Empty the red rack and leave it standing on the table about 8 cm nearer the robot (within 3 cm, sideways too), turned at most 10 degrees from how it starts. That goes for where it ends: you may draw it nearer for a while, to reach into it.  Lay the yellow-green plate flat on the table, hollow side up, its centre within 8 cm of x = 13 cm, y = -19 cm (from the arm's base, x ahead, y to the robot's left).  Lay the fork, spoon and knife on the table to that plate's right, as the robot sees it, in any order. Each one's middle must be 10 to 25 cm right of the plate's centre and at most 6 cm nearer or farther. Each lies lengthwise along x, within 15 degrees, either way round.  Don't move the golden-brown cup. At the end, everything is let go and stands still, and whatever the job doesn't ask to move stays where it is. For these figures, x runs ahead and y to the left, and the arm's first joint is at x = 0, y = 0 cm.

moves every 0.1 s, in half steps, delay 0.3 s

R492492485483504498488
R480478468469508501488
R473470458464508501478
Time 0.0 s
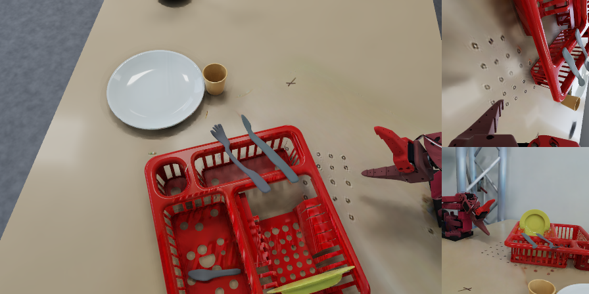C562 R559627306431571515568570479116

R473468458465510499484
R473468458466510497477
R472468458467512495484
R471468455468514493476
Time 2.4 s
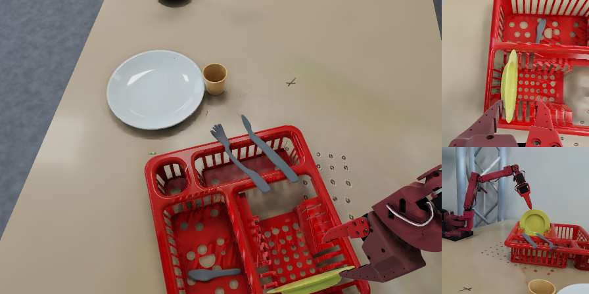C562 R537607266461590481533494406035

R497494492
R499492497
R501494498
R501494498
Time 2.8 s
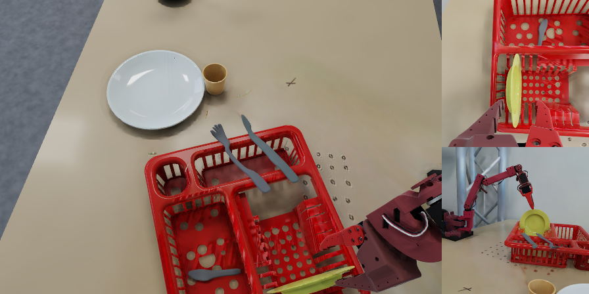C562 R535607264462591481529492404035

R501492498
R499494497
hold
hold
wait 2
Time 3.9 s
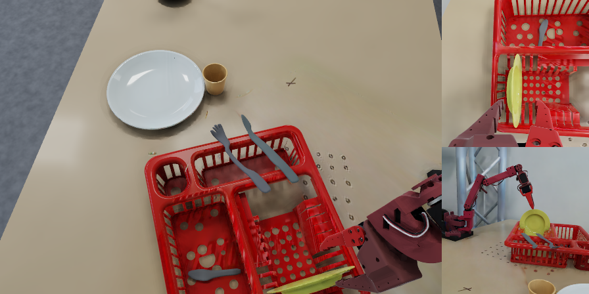C562 R535608264463591481528492404035

R499510502502500496465
R499502502500500500477
R499502502
hold
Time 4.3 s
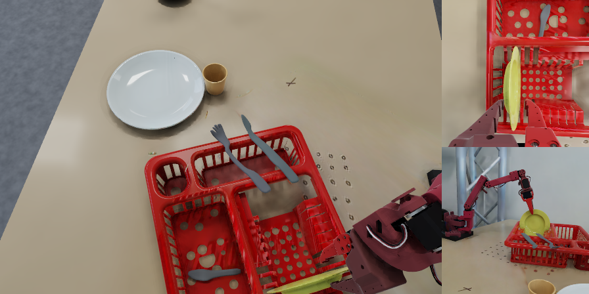C562 R536613264470594485528494404014

R499504502
hold
R499490502498500504499
R499476502496500509499
R499466502494500513499
R497458501490502515499
R497450501488502521499
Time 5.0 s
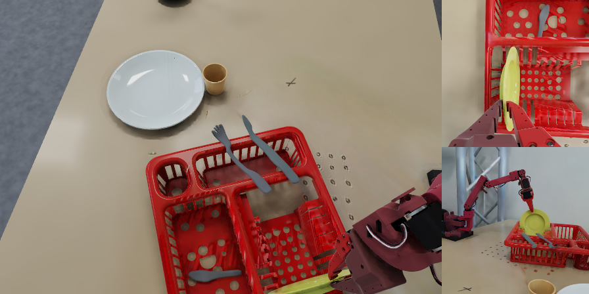C562 R536612264469594485528493404002

R498440499485502526499
R498432499482504529499
R496434498482506529499
R498456499486504520499
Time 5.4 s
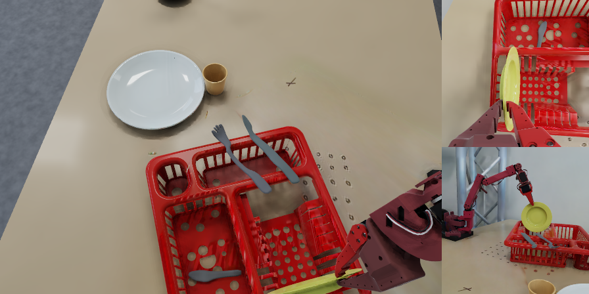C562 R536604264459589479529491405002

R498478499493502510499
R498492499
hold
hold
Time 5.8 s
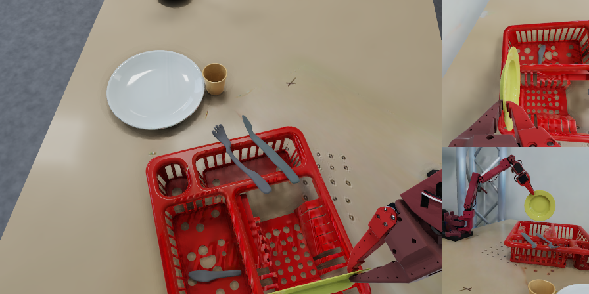C562 R535595263446580472528486405002

R498494499
R500498500
hold
hold
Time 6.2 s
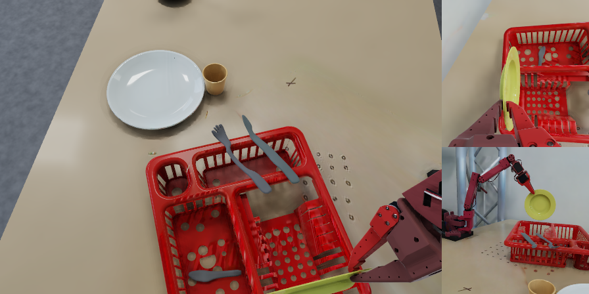C562 R535594263445579472528486405002

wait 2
R506502529508498506499
R510502558515496514499
R513496570520496518499
R514498569521496517499
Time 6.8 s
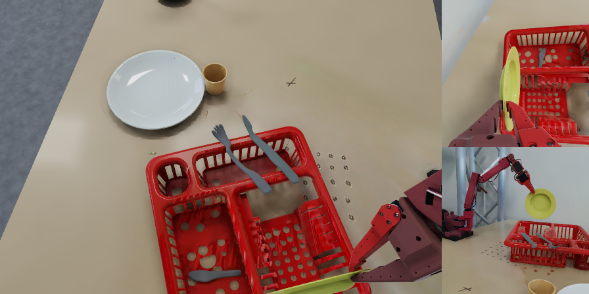C562 R535594264445579472528486405002

R515500570522498515499
R517500570524498514499
R521498568524498514499
R522498566527498513499
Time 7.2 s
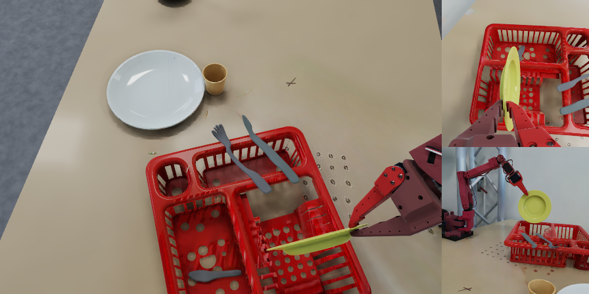C562 R538595277439577481532502405002

R523500567528500511499
R524504565529502509499
R528510562530502508499
R531516561532502507499
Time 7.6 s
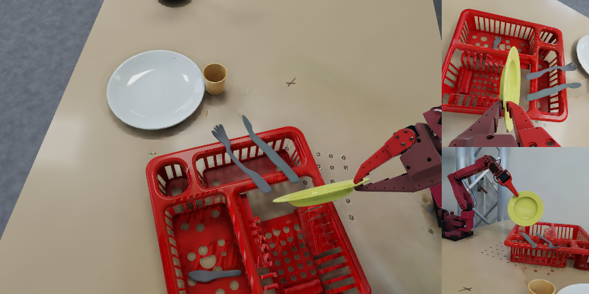C562 R542595291433574493533522408002

R531520559533504505499
R532520558532504502499
R534520558534506499499
R535522557535506497499
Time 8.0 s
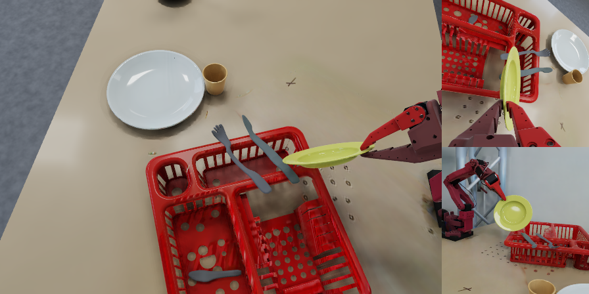C562 R548598304430571509532542415002

R535528552534506494499
R536532550532508493499
R535536548531508491499
R536538546530508488499
